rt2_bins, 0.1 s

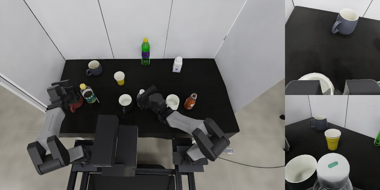R 333 -21 102, 72 63 -31, 66 -75 0, 58. L 343 378 102, 79 -2 -61, 9 -99 15, 7. Camera -95 -45 934, 48 2 -88, 1 -100 -2

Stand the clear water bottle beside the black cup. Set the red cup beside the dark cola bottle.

0 128 128 126 128 128 128 196 128 128 126 128 128 128 254
